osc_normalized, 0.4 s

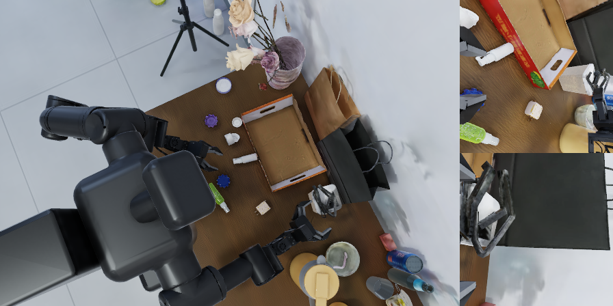R 456 -232 163, 95 14 -26, 14 -99 0, 107. L 196 101 144, 57 -52 -64, -68 -73 -2, 50. Camera 183 -98 1488, 5 15 -99, 90 -43 -2

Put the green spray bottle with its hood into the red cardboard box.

[0.000, 0.000, 0.000, 0.000, 0.000, 0.000, -0.99, -0.146, -0.302, -0.089, 0.044, 0.040, -0.401, 0.08]
